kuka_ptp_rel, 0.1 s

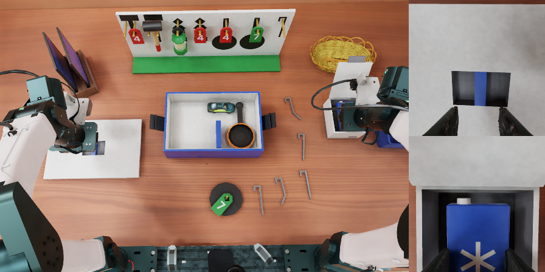R joints -18 97 54 -25 -6 -17, 350 -345 58, 39 -2 -92, -1 -100 2, 41. L joints 15 92 55 -45 0 15, 286 332 69, 14 4 -99, 2 -100 -4, 34. Camera 56 26 795, 32 1 -95, -1 -100 -1

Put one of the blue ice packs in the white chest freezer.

R: PTP_REL {A1 -0.05, A2 0.41, A3 0.10, A4 0.13, A5 -0.10, A6 -0.01}
R: GRIP(0.0)
L: GRIP(32.2)
